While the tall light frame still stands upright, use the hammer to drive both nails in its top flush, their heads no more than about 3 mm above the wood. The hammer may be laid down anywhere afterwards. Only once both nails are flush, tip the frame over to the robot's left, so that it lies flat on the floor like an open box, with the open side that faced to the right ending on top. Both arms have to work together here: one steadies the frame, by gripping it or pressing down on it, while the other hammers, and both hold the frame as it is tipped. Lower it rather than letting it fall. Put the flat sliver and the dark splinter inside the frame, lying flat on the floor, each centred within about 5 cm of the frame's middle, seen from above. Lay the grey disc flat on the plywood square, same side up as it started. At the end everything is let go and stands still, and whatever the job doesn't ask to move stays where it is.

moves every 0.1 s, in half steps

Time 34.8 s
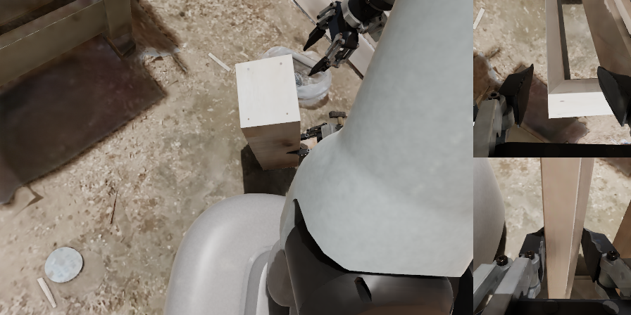C567 R590685316424565497493497600030e698622245 L575623340484599494509496400059e536485300

R506504501 L492526505509498527500
R506506501 L496510504503498512500
R506506501 L498504500
R506506501
R506506501
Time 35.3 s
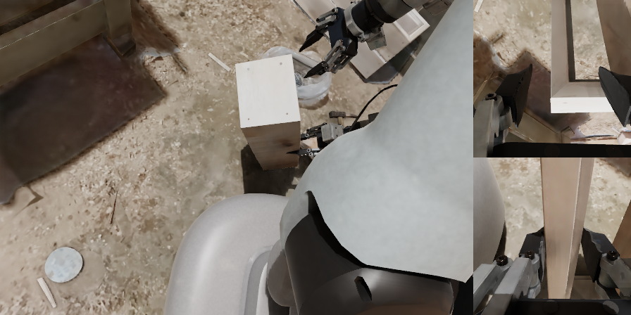C567 R590685316424565497493497600030e698622245 L574626341476597497510499401061e550485299

R506506501
R506504501
R506506501
R506506501
R506506501 L496514498
R506504501 L492528499
R506504501 L479560492500500502500
R506506501 L471584489
R506506501 L472578485
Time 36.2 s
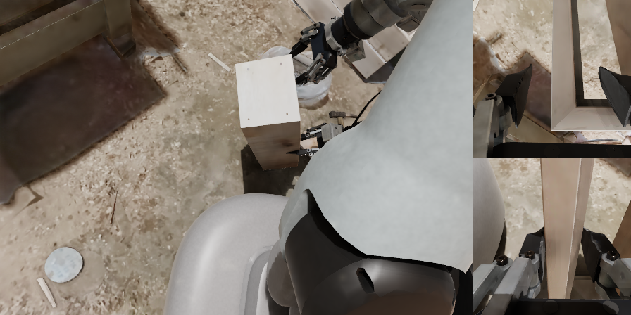C567 R590685316424565497493497600030e698622245 L570638341475597498510500400061e550489305

R506504501 L481560490
R506504501 L492538497
R506506501 L494524497e488518519
R506504503 L496510498500500500460e487510511
R506504503 L500502500500502500460
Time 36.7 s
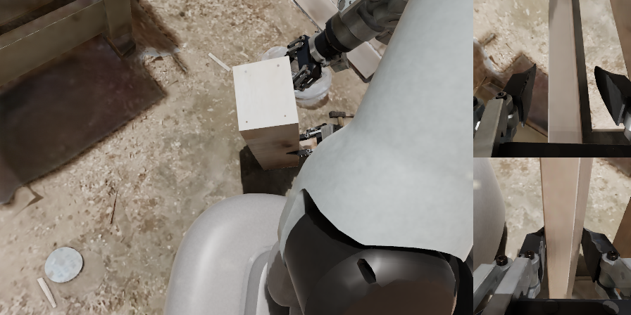C567 R590685316424565497493497600030e698622244 L568645340475597497510500400044e549495310

R506504503 L502500500500502500460
R506504503 L502500498500500500465
R508504503 L500500502502500500469
R508504503 L500500502502500500469
R506504503 L500500502500500500469
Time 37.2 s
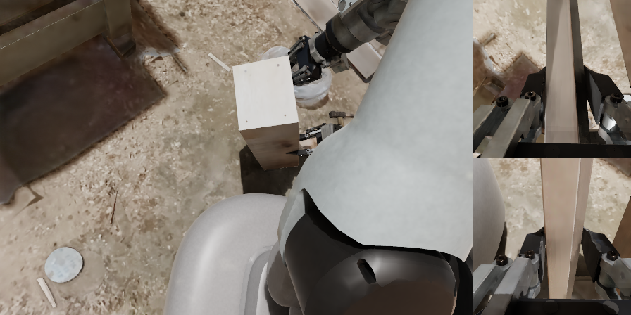C567 R590685316424565497493497600030e698622244 L568645340474597497510500400031e549495310

R506504503
R508504503
R508504503
R506504503
R506504503
R506504503
R506504503
R508504503
R502506502 L492502499
R496506500 L482506498
R480508500 L455514495500500498490
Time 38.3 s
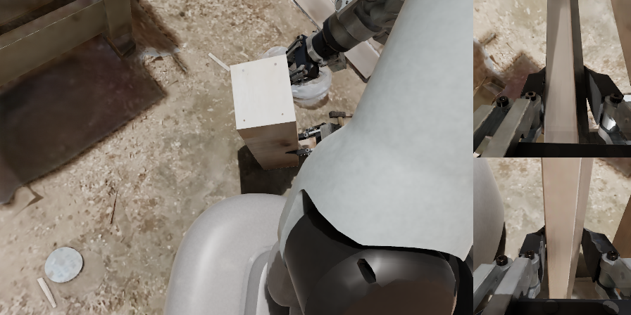C567 R589685316424565497493497600030e697622245 L565646340475597498510500400031e547495311

R468510498 L435522491500500496490
R457514495 L416532485
R453516493 L410538484500500498490
R449518492 L407546482500500496490e435520515
R449520493500498498490 L409550482e435526515
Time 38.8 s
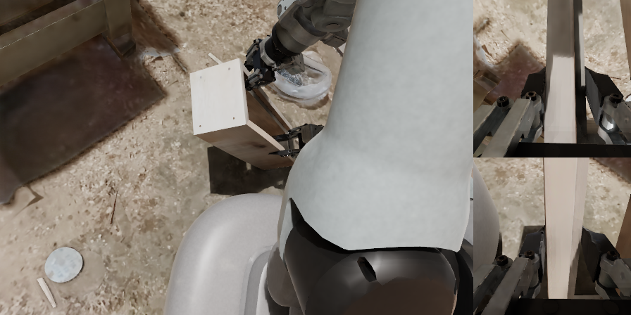C567 R577688315425566497493496600030e690627247 L545654339479598498510501400030e533498313

R449524493 L414554483500500496490
R451524493 L420556485
R453528493 L424562484500498496490
R453528493 L428564484499498494490
R453532495500498498490 L432570485499500494490
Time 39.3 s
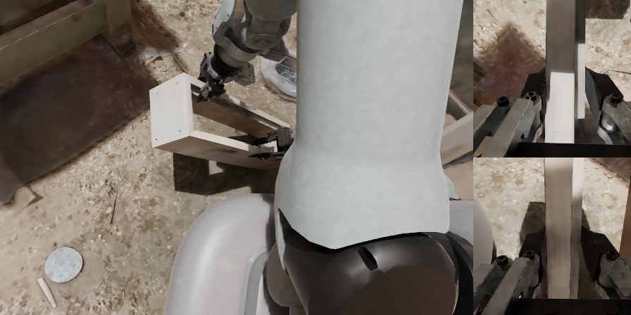C567 R564694314425566497493496600030e681631250 L524669336482598499510501401030e520508318

R453534495e456518505 L436572489499500494490
R455536495e456518503 L440576488499500490490
R457538497 L447576490500500486490
R459540496 L451580491500498480490e422572500
R461542496500498500490 L455582493501498476490e413578491
